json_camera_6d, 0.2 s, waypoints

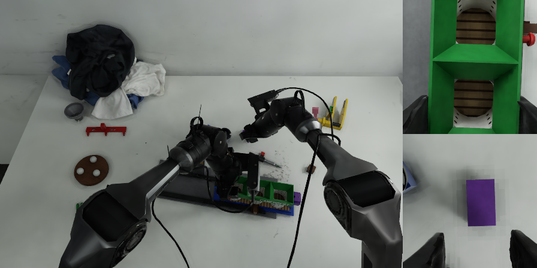R 166 1 870, -15 28 95, 90 -35 25, 43. L 91 139 763, 35 58 74, -15 81 -56, 56. Camera 774, 0 -57 -82
{"right": {"position": [0.166, 0.001, 0.870], "rotation": [-0.403, -0.893, 0.201, 0.903, -0.351, 0.249], "gripper": 0.043}, "left": {"position": [0.091, 0.139, 0.763], "rotation": [0.924, -0.090, -0.371, -0.147, 0.813, -0.563], "gripper": 0.056}}

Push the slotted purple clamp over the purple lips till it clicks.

{"right": {"position": [0.169, 0.001, 0.871], "rotation": [-0.399, -0.893, 0.207, 0.905, -0.348, 0.246], "gripper": 0.044}, "left": {"position": [0.091, 0.139, 0.763], "rotation": [0.924, -0.091, -0.371, -0.147, 0.813, -0.563], "gripper": 0.045}}
